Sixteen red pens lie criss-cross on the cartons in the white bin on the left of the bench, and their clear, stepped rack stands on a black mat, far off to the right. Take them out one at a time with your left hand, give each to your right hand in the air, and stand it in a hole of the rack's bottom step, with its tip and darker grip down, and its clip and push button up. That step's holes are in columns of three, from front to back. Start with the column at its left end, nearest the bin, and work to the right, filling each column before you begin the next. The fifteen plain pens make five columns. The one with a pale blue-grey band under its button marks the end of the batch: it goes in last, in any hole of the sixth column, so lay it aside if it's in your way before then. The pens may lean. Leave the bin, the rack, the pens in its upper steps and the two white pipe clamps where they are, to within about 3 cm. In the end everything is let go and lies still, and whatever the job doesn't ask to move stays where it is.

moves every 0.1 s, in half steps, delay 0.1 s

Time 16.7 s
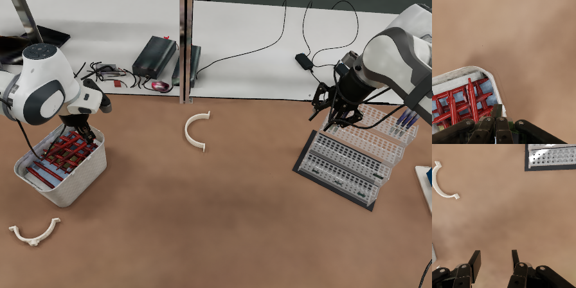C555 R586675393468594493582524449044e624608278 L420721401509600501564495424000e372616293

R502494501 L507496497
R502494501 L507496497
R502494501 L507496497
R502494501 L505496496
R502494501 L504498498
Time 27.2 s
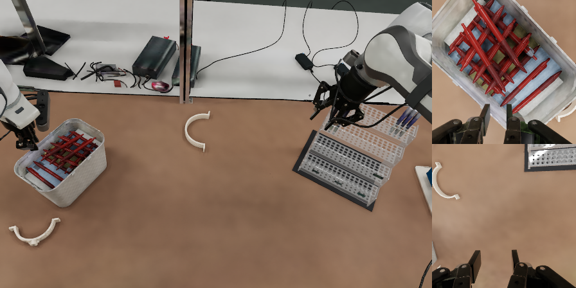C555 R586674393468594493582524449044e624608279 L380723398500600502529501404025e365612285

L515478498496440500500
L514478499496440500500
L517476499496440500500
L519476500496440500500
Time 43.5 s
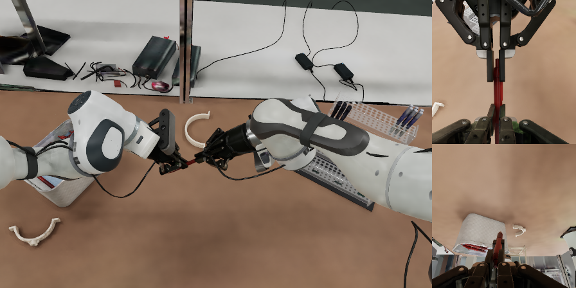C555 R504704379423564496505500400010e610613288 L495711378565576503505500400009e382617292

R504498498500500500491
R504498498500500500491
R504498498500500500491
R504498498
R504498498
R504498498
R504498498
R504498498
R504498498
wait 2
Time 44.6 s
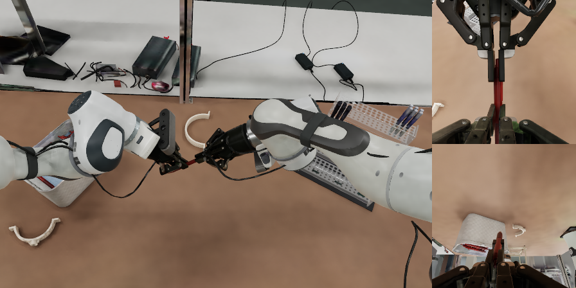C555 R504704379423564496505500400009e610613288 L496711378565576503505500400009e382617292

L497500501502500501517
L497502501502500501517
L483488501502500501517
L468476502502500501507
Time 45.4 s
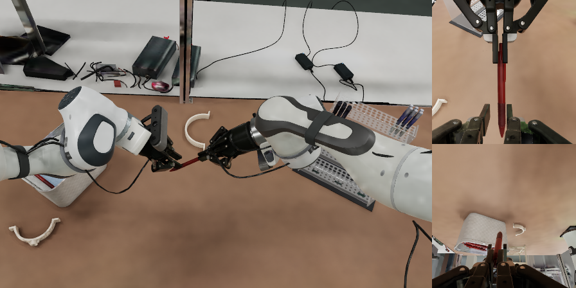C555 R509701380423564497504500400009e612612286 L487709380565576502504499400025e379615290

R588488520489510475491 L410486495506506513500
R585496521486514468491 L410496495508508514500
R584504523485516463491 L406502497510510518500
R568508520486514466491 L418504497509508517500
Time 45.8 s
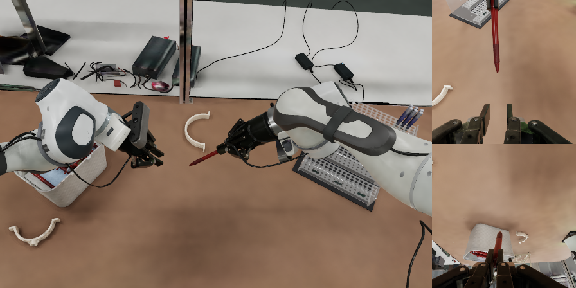C555 R523698384432573497499495400009e615610283 L475708380562579501500502400025e376612285

R570506528486516466491 L408506501511510521500
R574504535486520461491 L403508502512512523500
R562504537489518468491 L415506502510512522500
R566502542490520466491 L407506503510512522500
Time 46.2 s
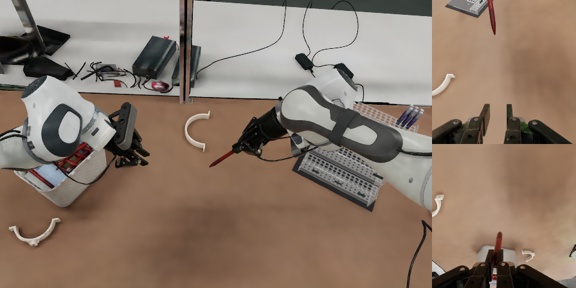C555 R532699386442582497491490401009e616610281 L466710381557582501496505400025e375611282

R572504543489520463491 L400508503511514525500
R562504540492518467491 L413506501510512522500
R567502545493520465491 L406506502509512524500
R573504549492524463491 L400508503509514524500
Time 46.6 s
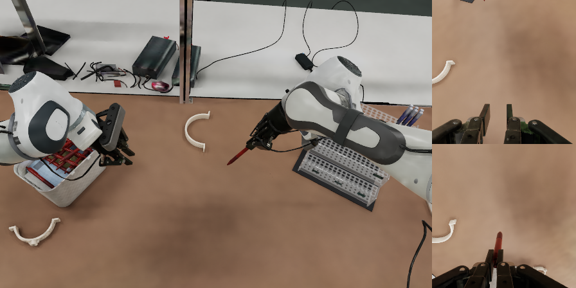C555 R544699389457590498480488403009e617610282 L453712382550587501489508401025e373610280

R561506546495520466491 L413506501508512521500
R565506551496522465491 L406506504508514521500
R569510556495524462491 L400506503509514524500
R559512554495522466491 L413504501507512523500
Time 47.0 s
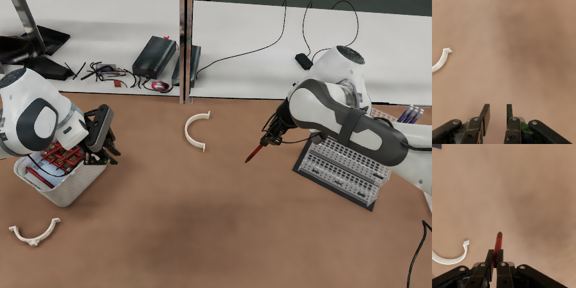C555 R555698392472596499468489406009e618610282 L442714383544590500482509402025e372610279

R560514559497522466491 L407504503507514523500
R569516565498524461491 L400506503509516524500
R557516560500522465491 L412504503508514521500
R560514564501518471491 L412504503508512521500
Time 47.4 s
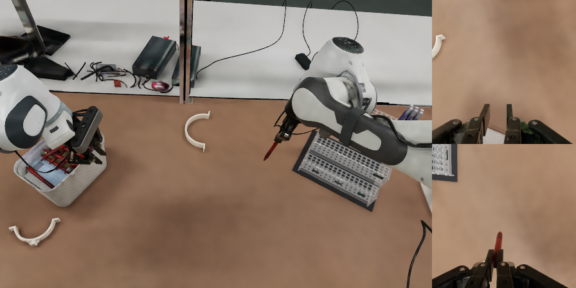C555 R567698396486599499457493410009e618611284 L430716384537593500475510404025e370609278

R566514565501516475491 L413502501505512522500
R576512567500514477491 L411502500507514523500
R583512571501510482491 L410502502507514523500
R585512572502508485491 L407502503507514523500
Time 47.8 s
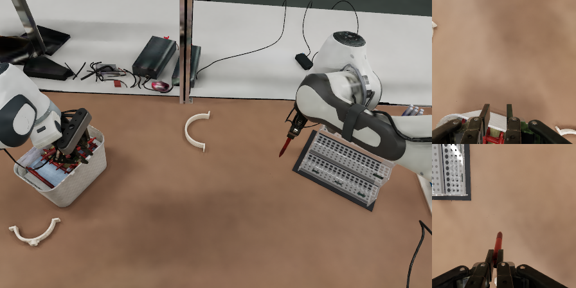C555 R577698400494600499452496413009e618612287 L420718385530595500468510406025e369609277

R589512572503504488491 L407504503504514524500
R566512561502500489491 L427500501505510519500
R566512561501498491491 L429498502505510519500
R570512563501498491491 L425500501505512519500
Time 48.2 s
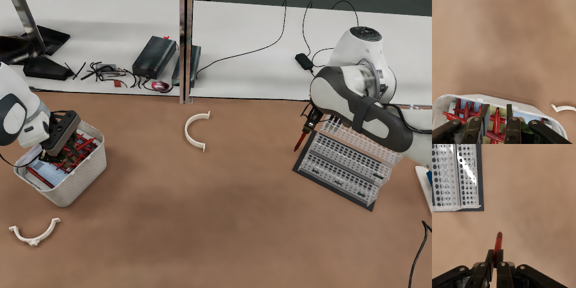C555 R589698405495600500449497414009e620612289 L411720386525597500463509407025e368609277

R581512567501498491491 L416500501504514521500
R564514560501498491491 L430498500503510518500
R566522561501498491491 L426498502505510519500
R568530562500498493491 L424500503504512521500
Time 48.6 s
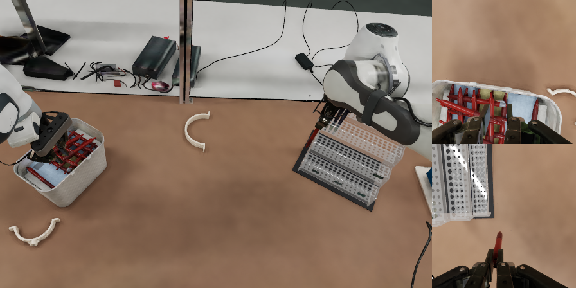C555 R600698410496600500449498414009e621613291 L402721387519598499458508409025e367609278

R577536565500498493491 L415502502504514521500
R560532559500500493491 L431498503503512518500
R542556554501500494491 L426500502503512518500
R522578548 L421502504504514521500
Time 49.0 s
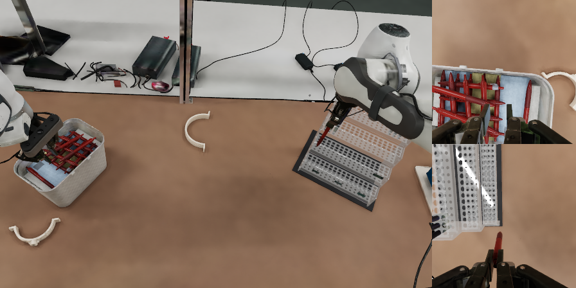C555 R610701413497600499449498414009e622615295 L394723387514599499453506412025e366609278

R513592545503498495491 L417504506503514523500
R510596538 L414504507502512520500
R506590532 L419504507501510517500
R505576526 L426504507502510515500
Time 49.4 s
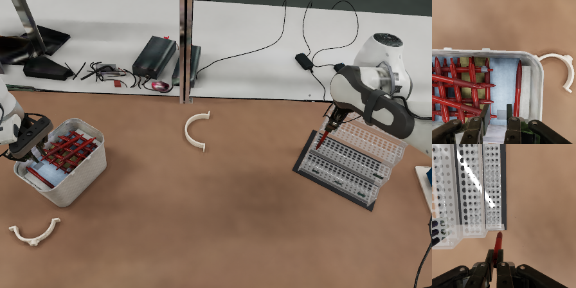C555 R611712415497600499449498414009e622616298 L384724388507600499448503415025e365609278

R503562525 L435504508502508515500
R502544524 L452502506502506513500
R502538524 L460500509503506511500
R502536524 L463500508501506510500
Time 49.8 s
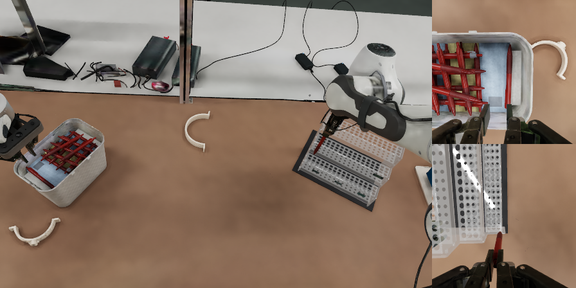C555 R611717416497600499449498414009e622617300 L378725388505600499446502416025e364609278

R502538524 L462502510501504510500
R502540524 L460502509501504510500
R500542523 L462504510501504510500
R499542525 L462504510501504510500
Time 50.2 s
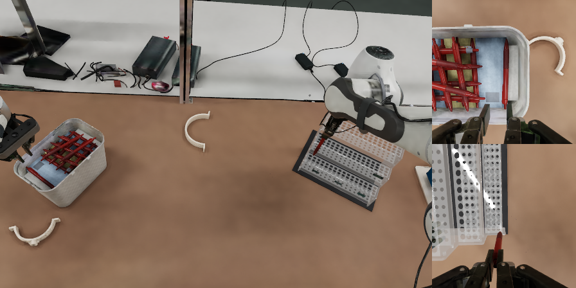C555 R611720415498600499449498414009e622618300 L375725388504600499446501416025e364609278

R499538525 L463504511502504508500
R499532525 L470502510502504508500
R499528525 L475500511502504508500
R499524525 L479500511502502508500
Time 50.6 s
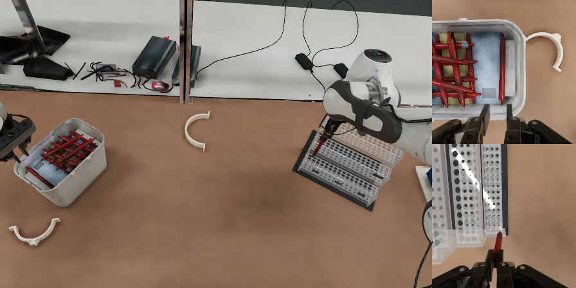C555 R612722415498600499449498414009e622618301 L372725388504600499445501416025e364609278

R499522525 L482500510502502508500
R499522521 L482500510502502508500
R500516516 L482500510502502508500
R499506513 L485500510503502507500
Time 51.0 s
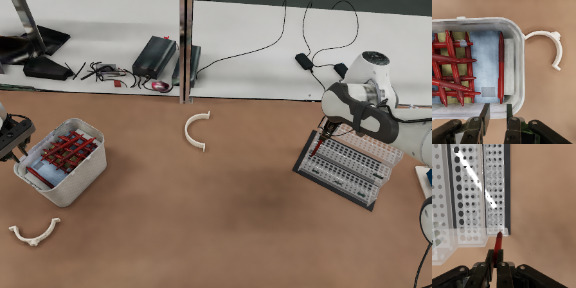C555 R612724417498600500449499414009e622619302 L372725388503600499444500417025e364609278

R499496509 L491500511
R500492507 L497500510
R502492504 L499500509
R504496500 L500500507
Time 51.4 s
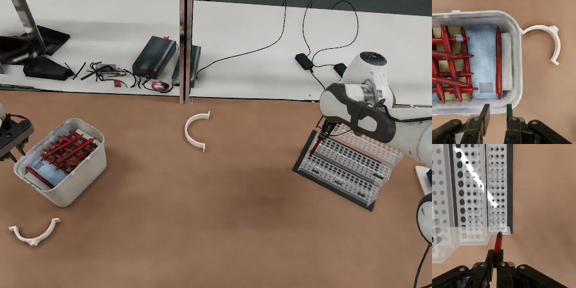C555 R611725419498600501450500413009e621620304 L370725389500600500444500417025e363609278

R505500496 L501498505
R503502495 L502498504
R501502494
hold
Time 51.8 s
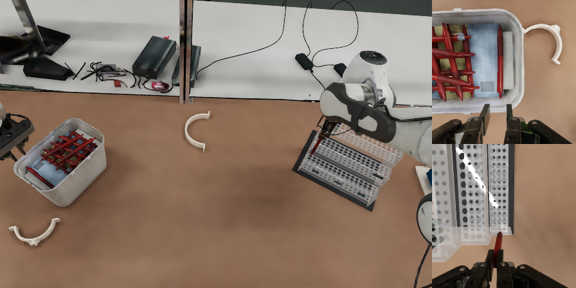C555 R611725419499600501450500413009e622620304 L370725389500600500444500417025e363609278

hold
hold
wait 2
R498504499 L525512485496500502500
R499508497 L548526471493500503500
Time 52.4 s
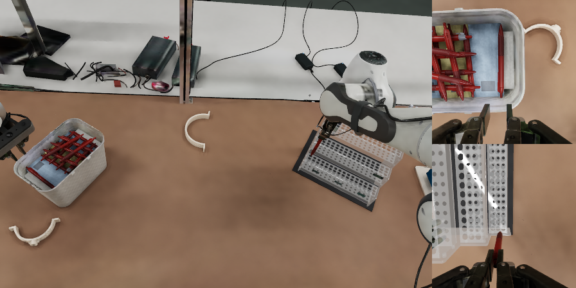C555 R611725418499600500450500413009e622620304 L370725389500600500444500417025e364610279

R498508496 L552528468492500505500
R498512496499502497491 L557544460490500505500
R497512493 L549552457490500505500
R496512495 L536548459492500505500
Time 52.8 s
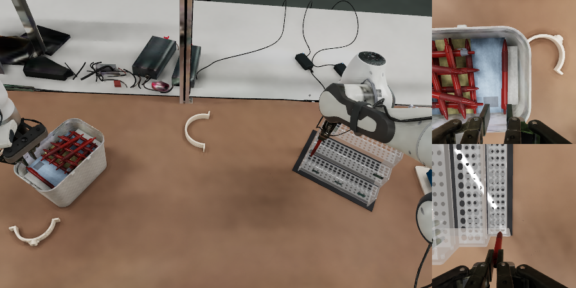C555 R611726418499600500450500413009e621620304 L379731386498600497444496417025e365610281

R496512495 L523550465493500503500
R497512493 L511548474
R497510493499502497491 L504544481
R497510493 L502540485
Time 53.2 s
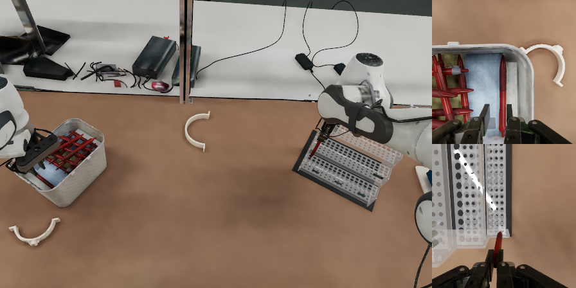C555 R611727418500600499450499413009e621620304 L382737383496600494444493417025e365611283

R496510495 L501534487
R494510494 L498528487
R496508495 L498524487
R496508495 L498522487
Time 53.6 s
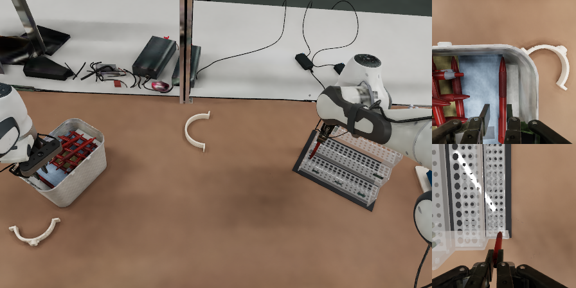C555 R611728418500600498450499414009e621621305 L383742383497600493444493417025e365612286

R494508494 L497520489
R494508494 L496520488
R494508494 L496516488
R496506495 L496510488
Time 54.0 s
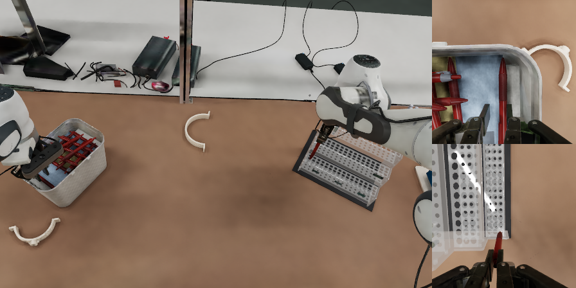C555 R611729417500600498450499414009e621621305 L383744383497600493444493417025e364613287

R496504495 L496506488
R496504495 L495504490
R496504495 L495502490
R498504496 L495502490
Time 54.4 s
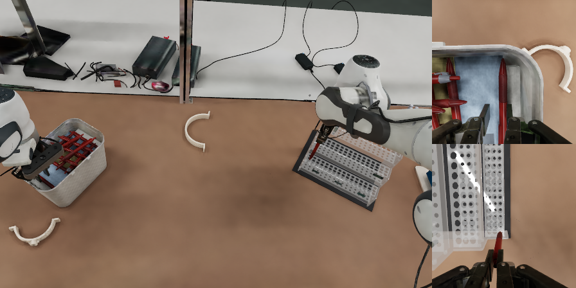C555 R610729417500600498450498414009e621621305 L383745382497600493444493417025e364613288

R500502496 L495502490
R503500495 L495500490
R505498496 L495500490
R505496496 L495500490
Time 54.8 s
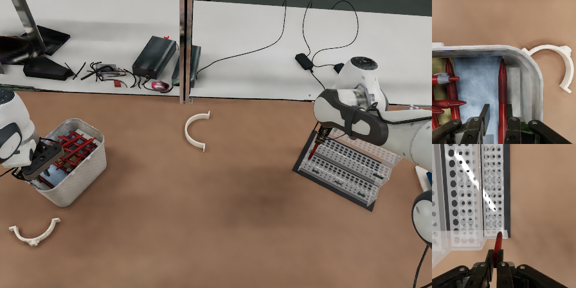C555 R610730417501600499449499414009e621621305 L383745382497600494444493417025e364613287

R502494497 L495500490
R500494496 L496500491
R499494495 L497500493
R499494495 L498500496
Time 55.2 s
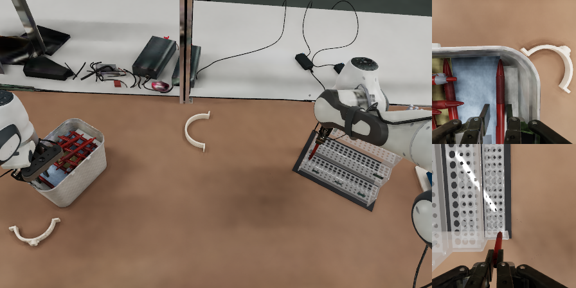C555 R611730417501600499449500414009e621621305 L383745381496600494444493417025e365613287

R500494496
R499496497
hold
hold
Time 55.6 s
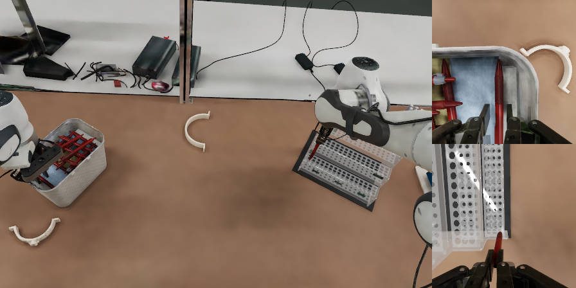C555 R610729417501600499449500414009e621620304 L383745381496600494444493417025e365612286

hold
hold
R501512503 L498500499499500502475
R500524504 L498500499499500502475
R500532504 L498500499499500502476
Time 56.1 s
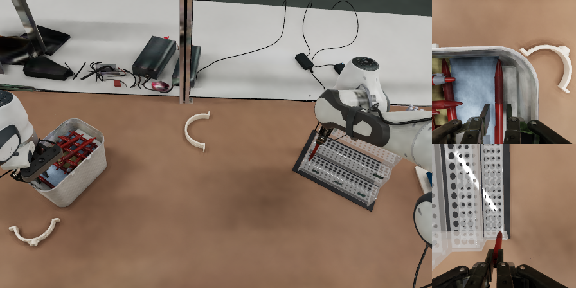C555 R610730416501600499449500414009e621620304 L382745381496600494444493417009e365612286

R499536506 L502500501500500500491
R499538509 L502500501500500500492
R499532509 L502500501500500500492
R499538509
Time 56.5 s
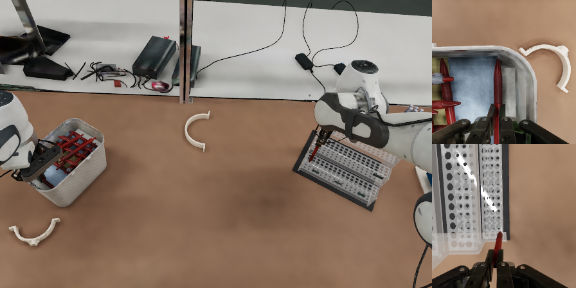C555 R611731416501600499449500414009e621620304 L382745381496600494444493417009e365612286

R499544509
R499550509
R500556507
R501556505
R501556503
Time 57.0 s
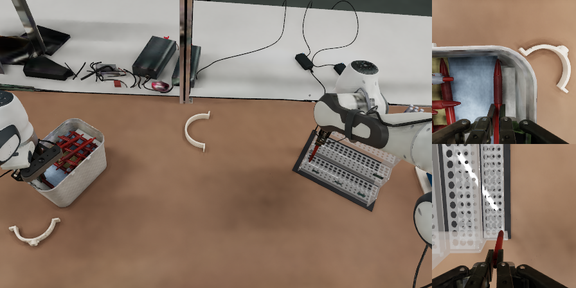C555 R610732416501600500449501414009e621620304 L382745381496600494445493417009e365612286

R501546503
R500536504
R500536504
R500536504
R500536504
R500536504
R500536504
R500536504
R500536504
R500536504
R500536504
R500536504
R500522504
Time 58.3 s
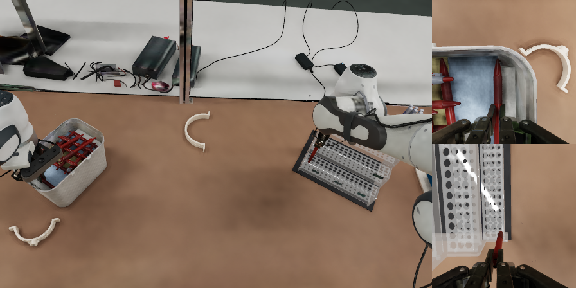C555 R611734416501600501449501414009e620621305 L382745381496600494445493417009e365612286

R500504504
R499474506
R497446510
R497436510
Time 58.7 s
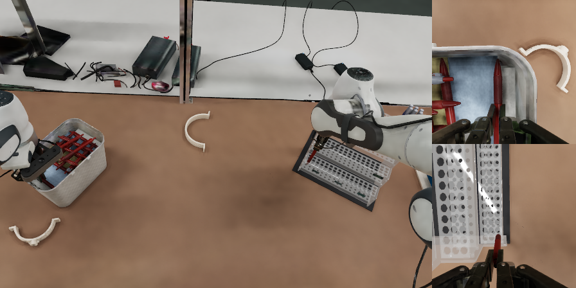C555 R611737416501600499449500414009e620622306 L382745381496600494445493417009e365612286

R498430508
R500440504
R499452502
R499462502
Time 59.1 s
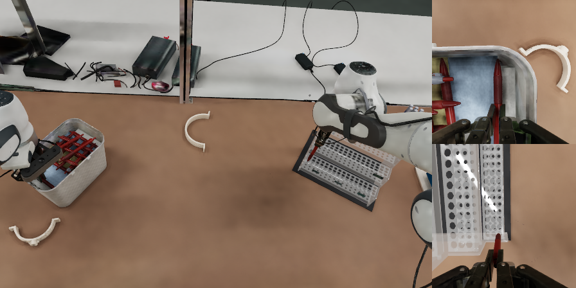C555 R611733417501600499449500414009e620621305 L382745381496600494445493417009e365612286

R499468502
R499468502
R499468502
R499470502
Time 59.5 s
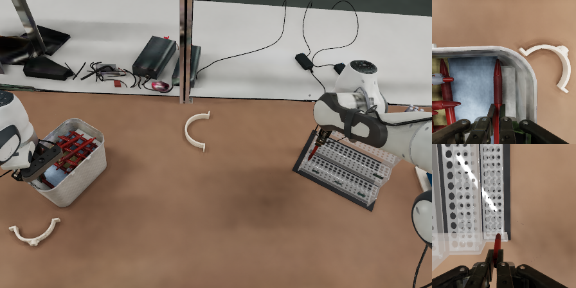C555 R611732417501600499449500414009e620621305 L382745381496600494444493417009e365612286

R499478502
R500490500
R498500499
R500506500
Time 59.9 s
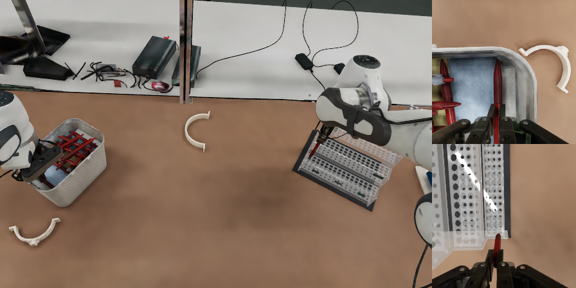C555 R611728417501600499449500414009e621620304 L382745381496600494444493417009e365612286

R498506499
R500506500
R500506500
R500506500
R500506500
R499506502
R499506502
R499506502
R499504502
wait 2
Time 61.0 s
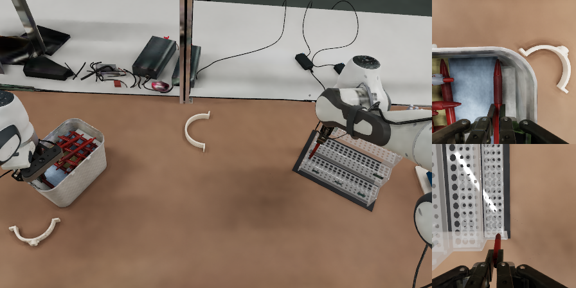C555 R611728416501600499449499414009e620620304 L382745381496600494444493417009e365612286

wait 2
R498506503497500498491
R497512505495500497491
R497514505490500497491
R499510506493500496491
R500504512
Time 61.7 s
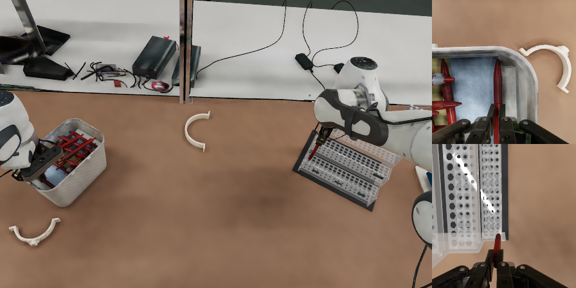C555 R610730416502600496450497414009e620621305 L382745381496600494444493417009e365612286

R501498510
R502494508
R503494507
R503494507
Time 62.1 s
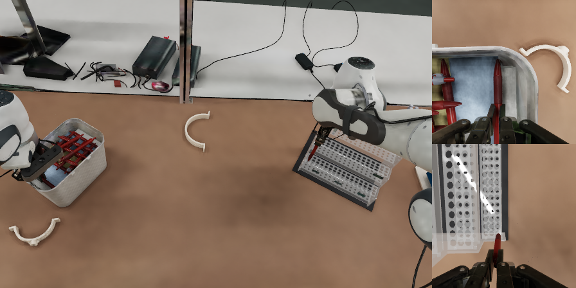C555 R610731416502600496450497413009e620622306 L382745381496600494444493417009e365612286

R503496507
R503498507
R502500504
hold
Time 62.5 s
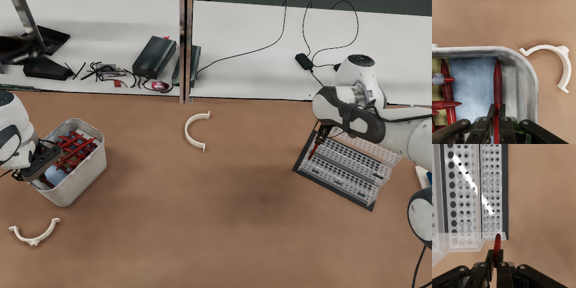C555 R610730417502600495450497414009e620622307 L382745381496600494444493417009e365612286

hold
hold
hold
hold
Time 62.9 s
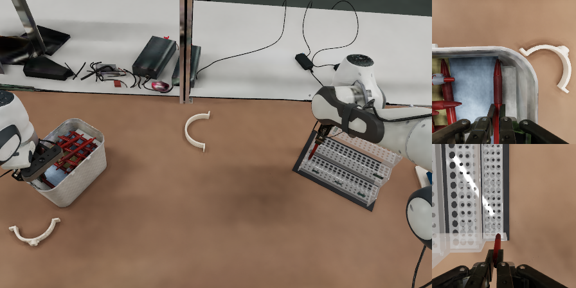C555 R610730417503600495450497414009e620623307 L382745381496600494444493417009e365612286

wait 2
R501508498
R500518500
R499528497
R499536497
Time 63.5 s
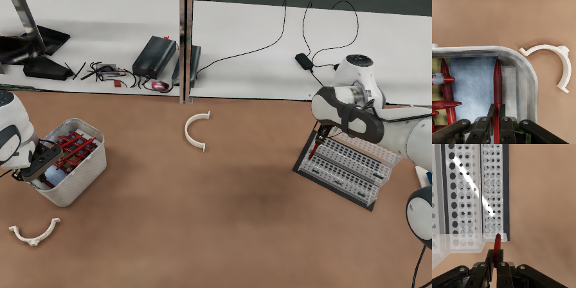C555 R610731417503600495449497414009e619623308 L382745381496600494445493417009e365612286

R498538499
R499530502
R500528500
R500524500
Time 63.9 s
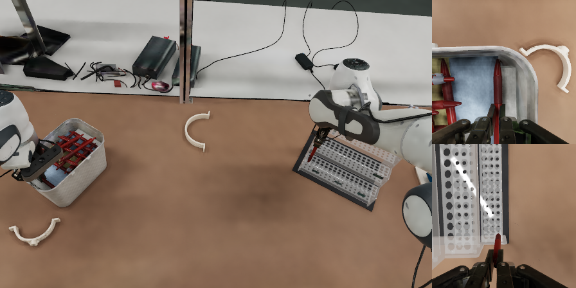C555 R610735417504600494449496414009e619624309 L382745381496600494445493417009e365612286

R499524497
R499526497
R499526497
R499522497
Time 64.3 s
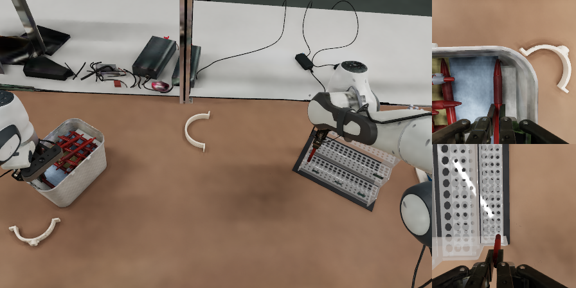C555 R610738417504600494450496414009e619625310 L382745381496600494445493417009e365612286

R499516497
R499512495
R499508495
R499506495
